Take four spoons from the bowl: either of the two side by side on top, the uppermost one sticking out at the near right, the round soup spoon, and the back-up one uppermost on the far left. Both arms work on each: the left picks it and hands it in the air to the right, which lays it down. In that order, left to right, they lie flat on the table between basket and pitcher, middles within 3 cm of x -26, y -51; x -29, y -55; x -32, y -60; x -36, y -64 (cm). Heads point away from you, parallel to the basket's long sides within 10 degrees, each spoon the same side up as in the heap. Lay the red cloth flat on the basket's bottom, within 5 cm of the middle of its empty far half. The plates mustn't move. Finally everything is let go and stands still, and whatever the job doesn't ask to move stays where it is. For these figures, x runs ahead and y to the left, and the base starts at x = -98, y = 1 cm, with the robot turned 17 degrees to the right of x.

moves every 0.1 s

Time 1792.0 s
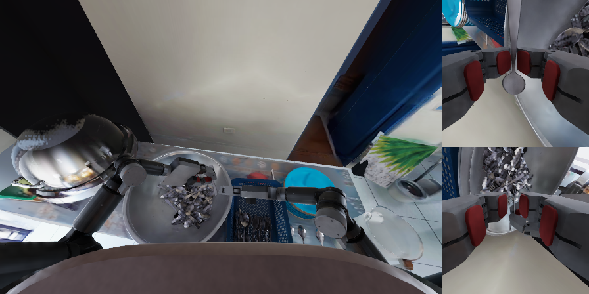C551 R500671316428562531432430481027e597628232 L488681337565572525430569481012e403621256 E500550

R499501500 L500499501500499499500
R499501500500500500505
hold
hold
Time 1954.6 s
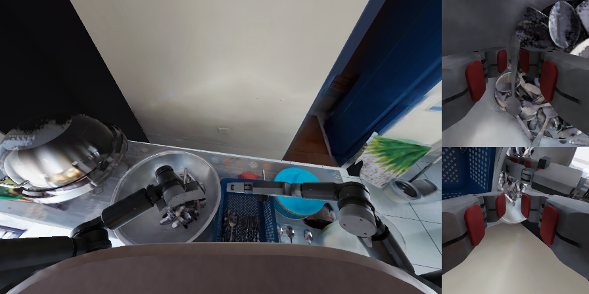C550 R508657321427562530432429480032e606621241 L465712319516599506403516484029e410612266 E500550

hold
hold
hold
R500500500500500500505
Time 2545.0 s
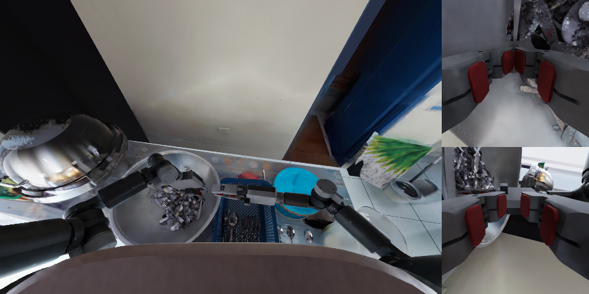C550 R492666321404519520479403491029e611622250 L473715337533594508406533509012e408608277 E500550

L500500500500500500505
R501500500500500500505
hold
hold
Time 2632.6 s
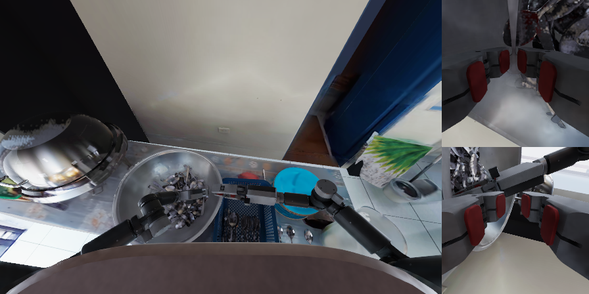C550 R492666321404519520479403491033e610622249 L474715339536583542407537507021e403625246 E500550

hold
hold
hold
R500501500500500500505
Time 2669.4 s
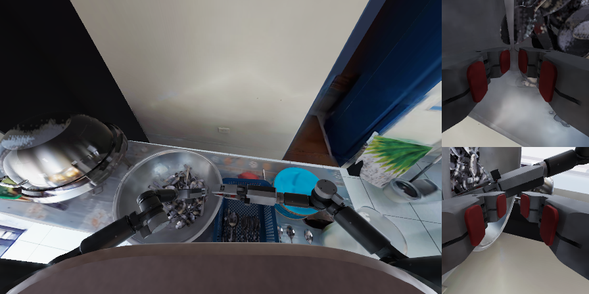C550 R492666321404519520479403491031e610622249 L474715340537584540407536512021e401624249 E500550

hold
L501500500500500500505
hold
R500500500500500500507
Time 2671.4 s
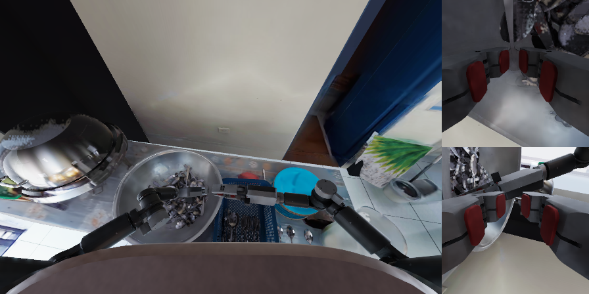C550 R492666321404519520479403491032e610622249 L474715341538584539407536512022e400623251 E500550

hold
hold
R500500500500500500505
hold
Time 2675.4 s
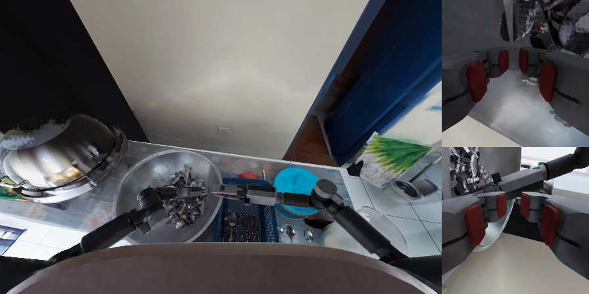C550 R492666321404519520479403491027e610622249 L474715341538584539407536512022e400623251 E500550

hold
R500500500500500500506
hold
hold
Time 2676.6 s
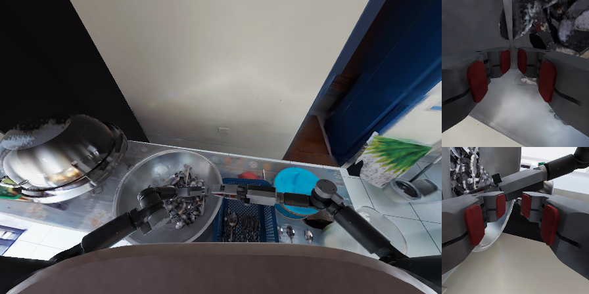C550 R492666321404519520479403491033e610622249 L473714342537584540407535512021e401623251 E500550

L502500497500499501500
L500501497
R500500500500500500506 L501500498499498502500
L500500498499498502500
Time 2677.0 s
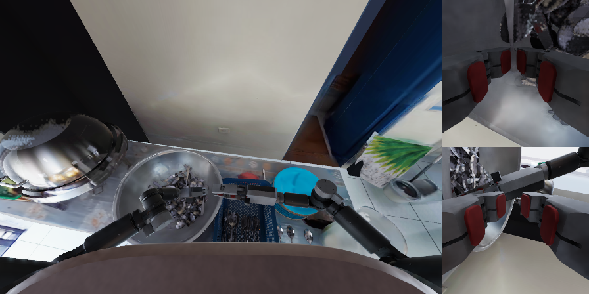C550 R492666321404519520479403491032e610622249 L473715341534585539406533510019e403623251 E500550

L501500497
R500500500500500500506 L500501498500499501500
hold
hold
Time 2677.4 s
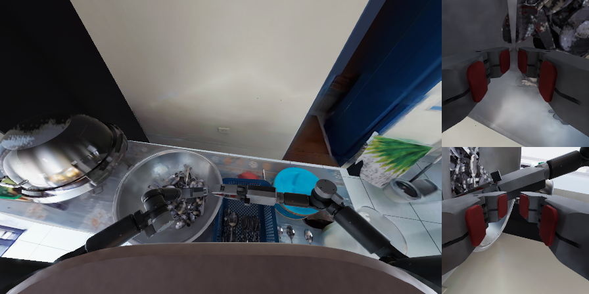C550 R492666321404519520479403491029e610622249 L474714340533585540406533509023e404624250 E500550

R500500500500500500505
hold
hold
hold
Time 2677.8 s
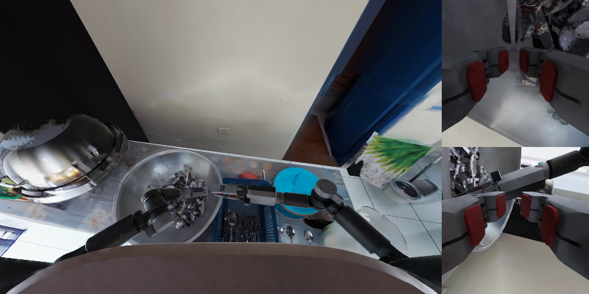C550 R492666321404519520479403491032e610622249 L474715340533586540406532509024e404624250 E500550

hold
hold
hold
hold
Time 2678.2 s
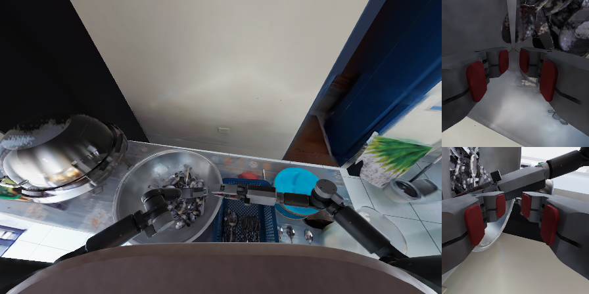C550 R492666321404519520479403491031e610622249 L474715340533586540406532509023e404624250 E500550

hold
hold
R500500500500500500506
hold
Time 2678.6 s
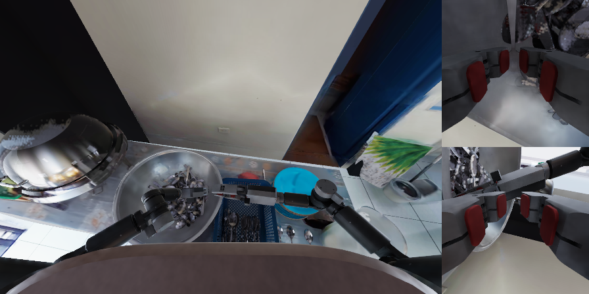C550 R492666321404519520479403491028e610622250 L474715340533586540406532509022e404624250 E500550

hold
R500501500500500500505
R500500500
hold
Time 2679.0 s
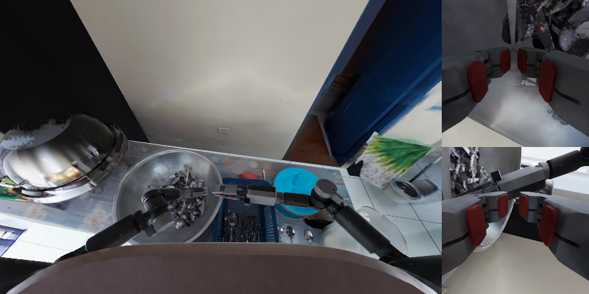C550 R492666321404519520479403491028e610622250 L474715340533586540406532509021e404624250 E500550

R501500500500500500506
hold
R500501500
hold
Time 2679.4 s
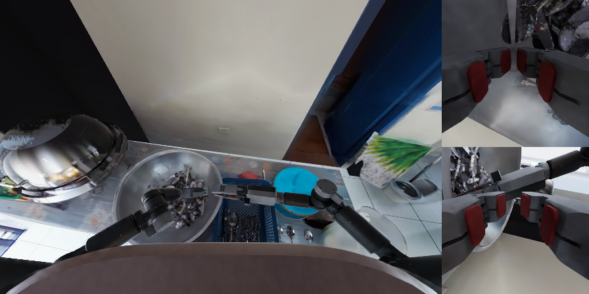C550 R492666321404519520479403491030e610622250 L474715340533586540406532509019e404624250 E500550

hold
hold
hold
R500500500500500500506
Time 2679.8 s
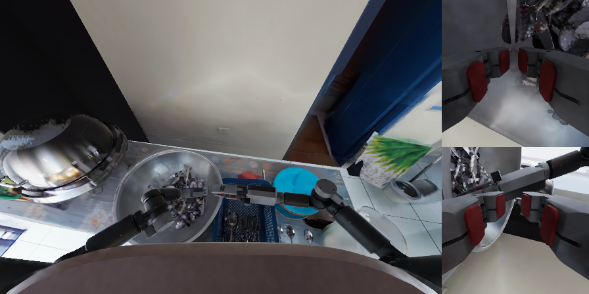C550 R492666321404519520479403491033e610622250 L474715340533586540406532509022e404624250 E500550

hold
hold
R500500500500501500506 L500500499
hold
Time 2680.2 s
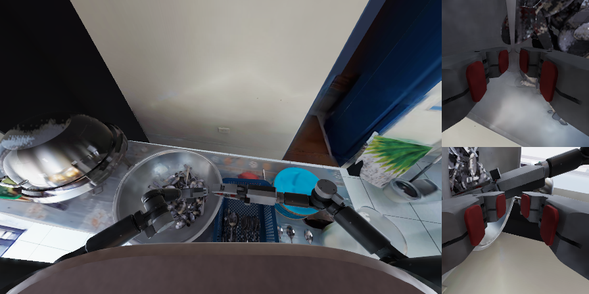C550 R492665322404518520479403491032e610622249 L474715340533586540406532509025e404624250 E500550

L500501500
R500500500500500500506
L500501500
hold
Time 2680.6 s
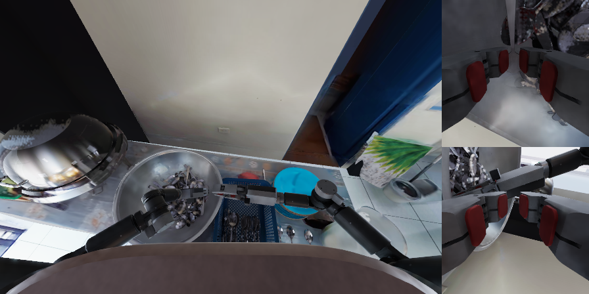C550 R492666321404518520479403491025e610622249 L474715340533586540406532509024e404624250 E500550

R500500501500500500505 L501501500
L501501500
L500501500
L500501499
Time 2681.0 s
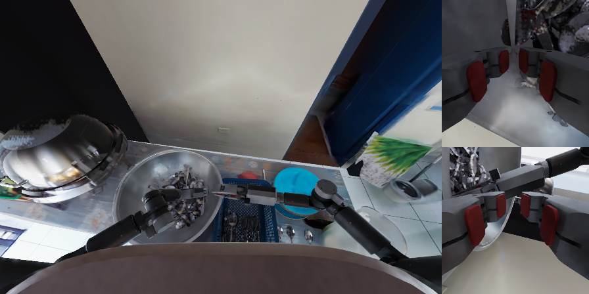C550 R492666321404518520479403491032e610622249 L474715339533586540406532509022e405624250 E500550

L500501500
L500502500
hold
R500500500500500500505
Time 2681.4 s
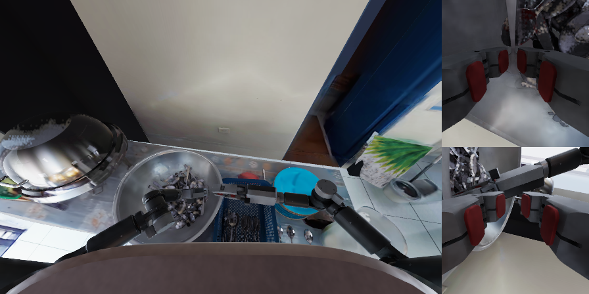C550 R492666322404518520479403491033e610622249 L474716339533586540406532509022e405624250 E500550

L500501500
L500500500
R500500499500500500506
L500499500
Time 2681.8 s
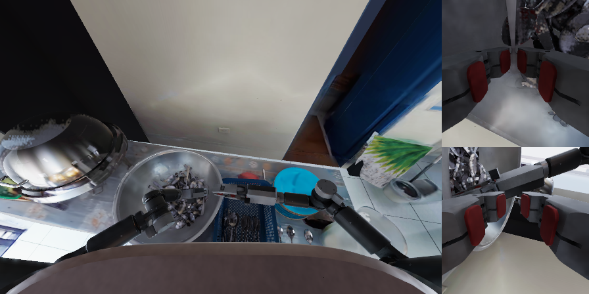C550 R492666322404518520479403491031e610622249 L474715340533586540406532509020e405624250 E500550

hold
R500500500500500500505
hold
hold
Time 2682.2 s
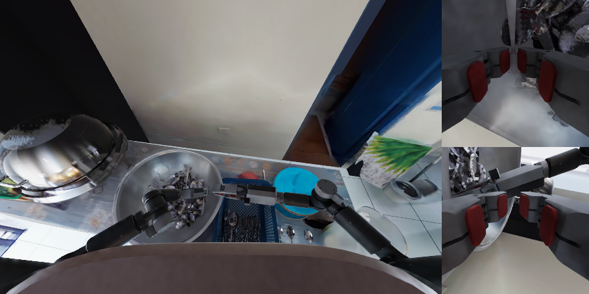C550 R492666322404518520479403491028e610622249 L474715340533586540406532509023e405624250 E500550

hold
hold
hold
hold
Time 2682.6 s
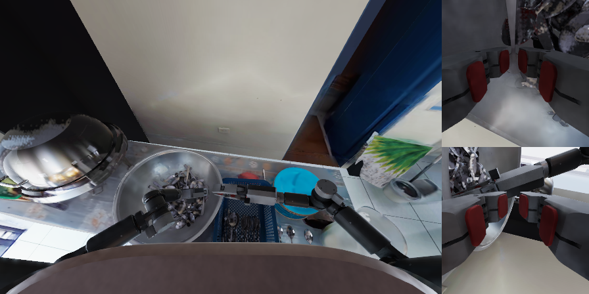C550 R492666322404518520479403491029e610622249 L474715340533586540406532509024e405624250 E500550

R500500500500500500506
hold
hold
R500500500500500500506
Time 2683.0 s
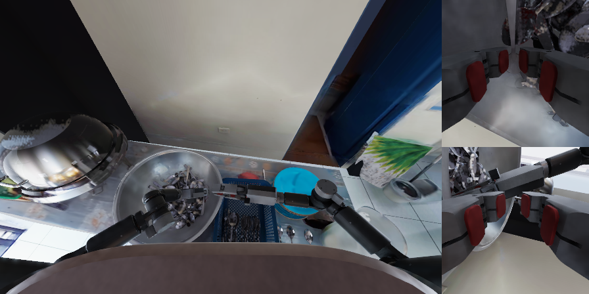C550 R492666322404518520479403491032e610622249 L474715340533586540406532509024e405624250 E500550

hold
hold
hold
hold
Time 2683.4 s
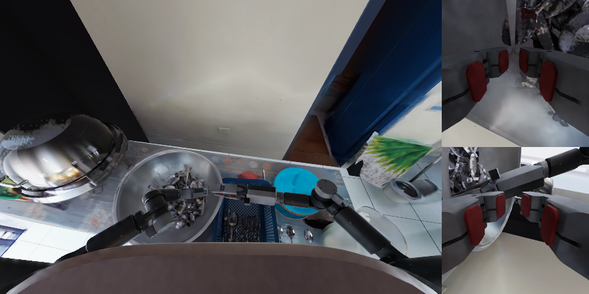C550 R492666322404518520479403491031e610622249 L474715340533586540406532509024e405624250 E500550

hold
hold
R500501500500500500505
hold
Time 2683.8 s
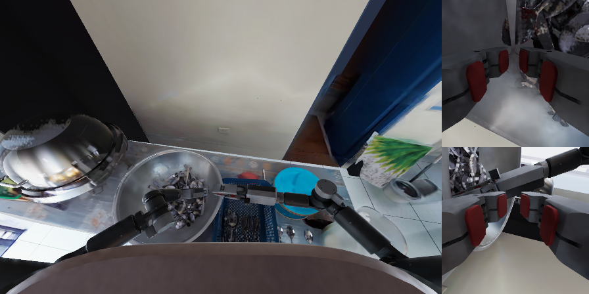C550 R492666321404518520479403491027e610622249 L474715340533586540406532509023e405624250 E500550

R500500501
R500500500500500500506
hold
hold
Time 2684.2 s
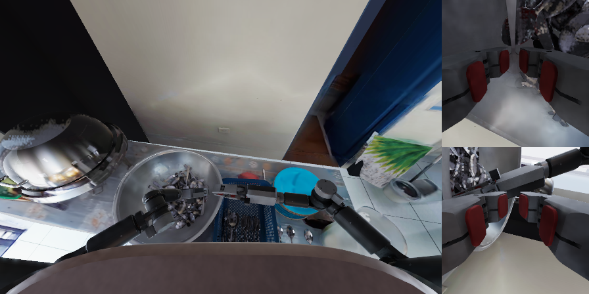C550 R492666321404519520479403491029e610622249 L474715340533586540406532509022e405624250 E500550

R500500500500500500507
hold
hold
R501500501500500500505
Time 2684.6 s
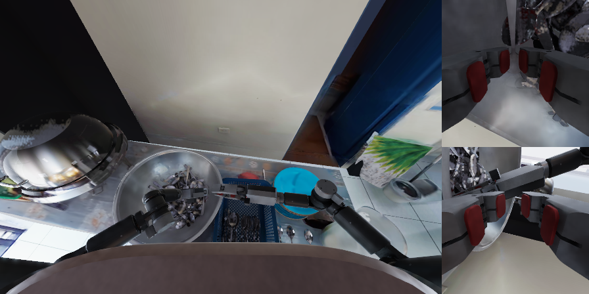C550 R492666321404519520479403491033e610622249 L474715340533586540406532509021e405624250 E500550

hold
hold
hold
hold
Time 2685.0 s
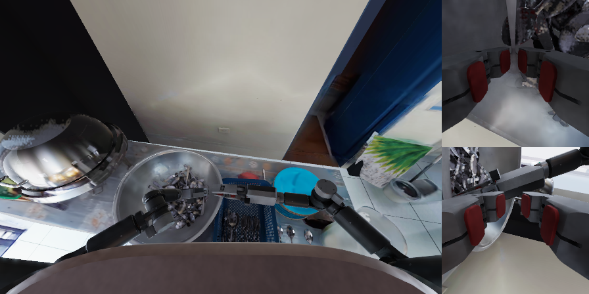C550 R492666321404519520479403491030e610622249 L474715340533586540406532509021e405624250 E500550

hold
hold
hold
hold
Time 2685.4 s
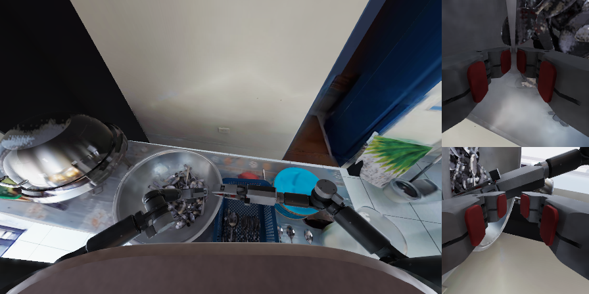C550 R492666321404519520479403491028e610622249 L474715340533586540406532509022e405624250 E500550

hold
R500500500500500500506
hold
hold
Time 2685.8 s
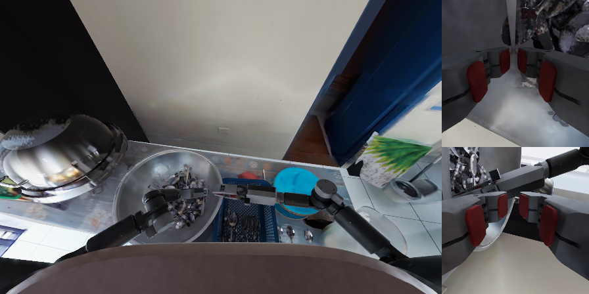C550 R492666321404519520479403491029e610622249 L474715340533586540406532509023e405624250 E500550

R500500500500500500505
hold
hold
hold
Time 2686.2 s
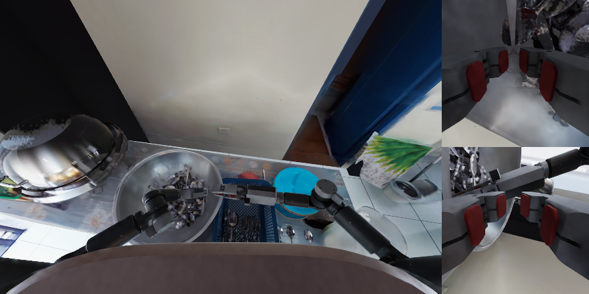C550 R492666321404519520479403491030e610622249 L474715340533586540406532509025e405624250 E500550

hold
L501501499500498500494
L502500499500496500500
R500500500500500500505 L501500499
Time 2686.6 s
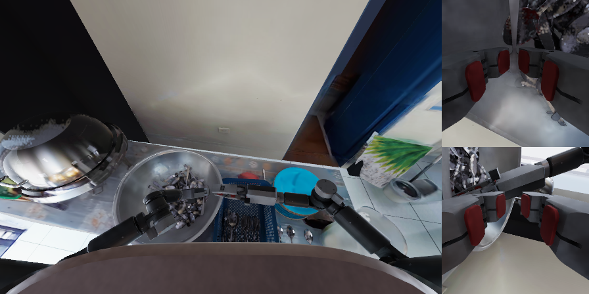C550 R492666321404519520479403491030e610622249 L475715340532586541406532506018e406624249 E500550

L501501500
L500501501500500500495
R500500500500500500505 L500501500
L501501500
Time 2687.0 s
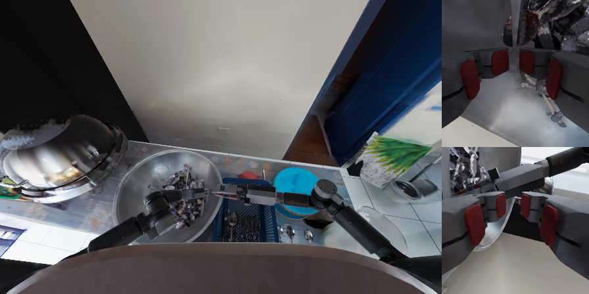C550 R492666321404519520479403491028e610622249 L475716339532586540405532506009e406624249 E500550

hold
R500500499500500500505
hold
hold
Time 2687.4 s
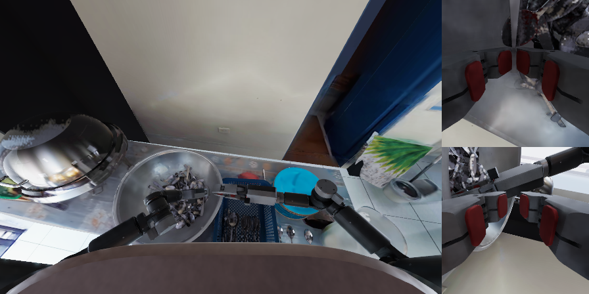C550 R492666321404518520479403491027e610622249 L474716339531586541405532506011e406624249 E500550

hold
R500501500500500500506
hold
hold
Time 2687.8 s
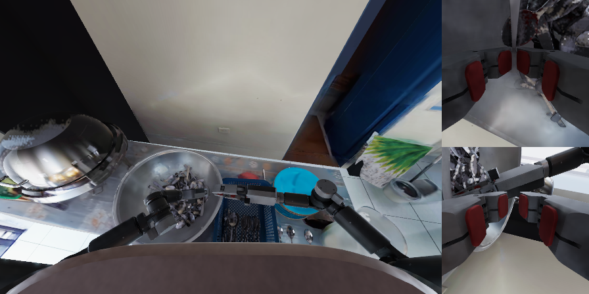C550 R492666321404519520479403491029e610622249 L474716339531586541405532506011e406624249 E500550

R500500500500500500505 L500499500501500500500
L501497500503501500500
L501497499503502500500
L502497498503502500500
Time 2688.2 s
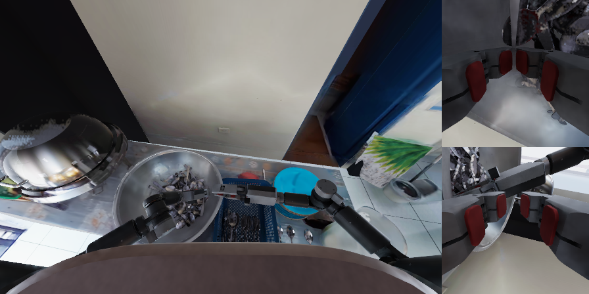C550 R492666321404519520479403491031e610622249 L475715339532584543406532508012e405624246 E500550

L502496498504502500500
L502496497504501499500
L501496498504501499500
R500500500500500500506 L500496499505501500500
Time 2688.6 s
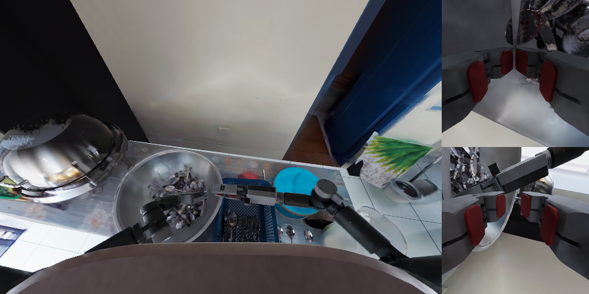C550 R492666321404519520479403491031e610622249 L475713339534581548406532512011e404625242 E500550

L498495500505499500500
L497495500504497500500
R500500500500500500507 L495497502503494502500
L495498504502492503500
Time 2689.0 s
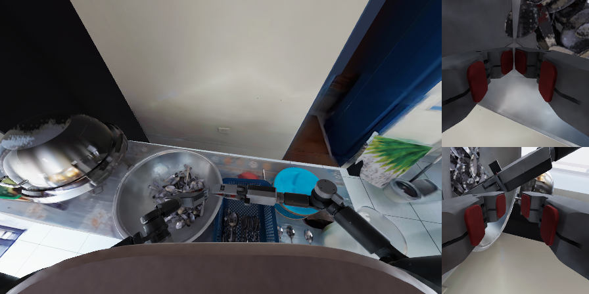C550 R492666321404519520479403491028e610622249 L474711340529579554405530508011e407626237 E500550

L497498503501493502500
R500500500500500500505 L498499504500494502500
L497500505500494503500
L498498506500494503500
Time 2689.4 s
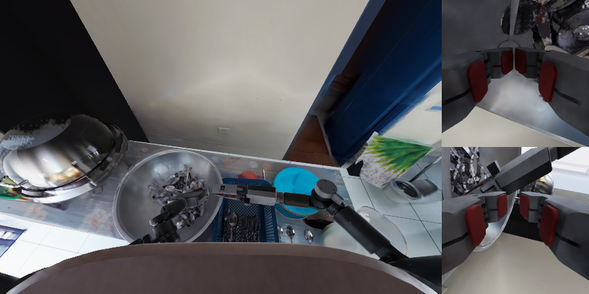C550 R492666321404519520479403491027e610622249 L473711341522580556404527499011e413625235 E500550

L498499505500494503500
R500500500500500500505 L499499505500495503500
L499499505499496502500e505498512
L500498505500496501500e501499513
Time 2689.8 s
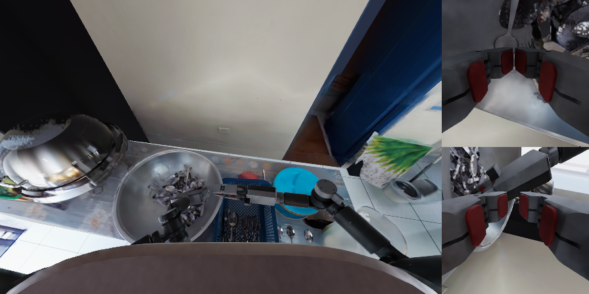C550 R492666321404519520479403491029e610622249 L471711343513581557403523490011e419624239 E500550

R500500500500500500506 L499499505500497502500
L499500504500497501500
L500499504500497500500
R500500500500500500505 L499499502500498501500
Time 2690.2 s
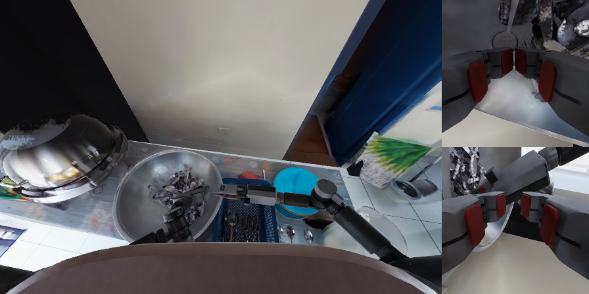C550 R492666321404519520479403491032e610622249 L471711344509582557403521486011e420623242 E500550

L500499502
L500500502500499501500e497500509
R500500500500500500505 L499499502500498501500e498499510
L499499503500498501500
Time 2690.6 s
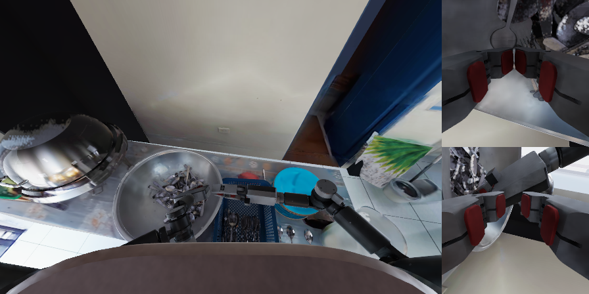C550 R492666321404519520479403491029e610622249 L470711345507582557403519483011e421622244 E500550

L499500503
L499499503500498501500
L499499503
L501499503500498501500
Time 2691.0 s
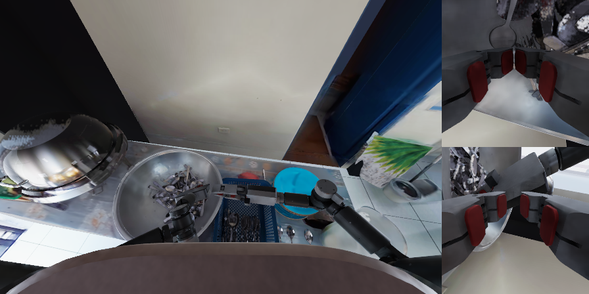C550 R492666321404519520479403491029e610622249 L470711346504582557404518481011e422621246 E500550

L499500502
R500500500500500500506 L500499502500498501500e500498509
L499500502e500498510
L500498503
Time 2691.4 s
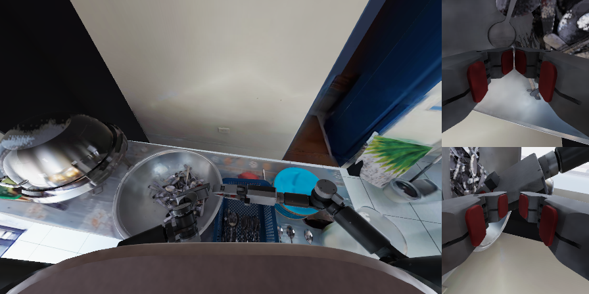C550 R492666321404519520479403491025e610622249 L469711347501582557404517478011e423620249 E500550

R500500500500500500507
hold
hold
hold
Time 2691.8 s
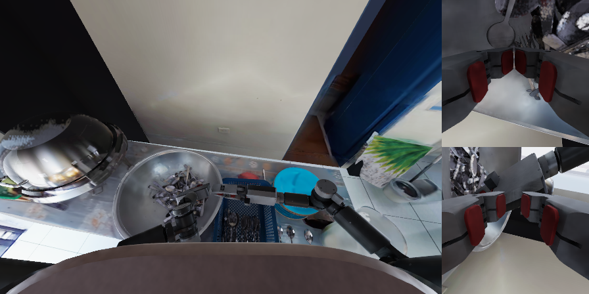C550 R492666321404519520479403491032e610622249 L469711347501583556404517478011e423620249 E500550

hold
hold
hold
hold
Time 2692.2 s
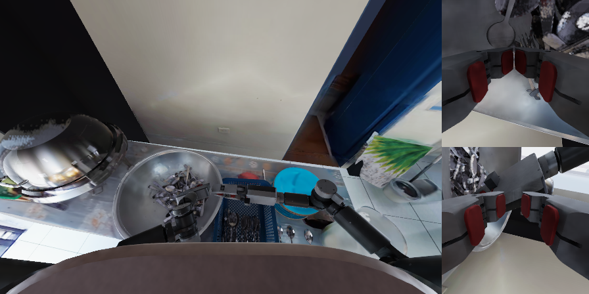C550 R492666321404519520479403491030e610622249 L469711347501582557404517478011e423620249 E500550

hold
hold
hold
hold
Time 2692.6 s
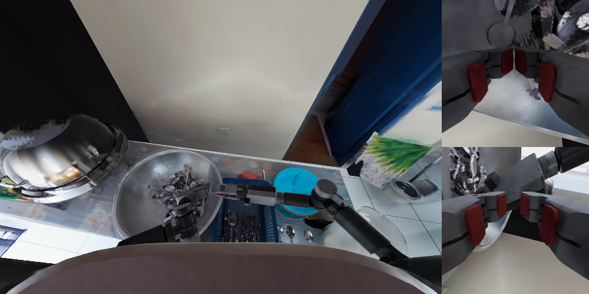C550 R492666321404519520479403491027e610622249 L469711347501582557404517478011e423620249 E500550

hold
R500500500500500500506
hold
hold
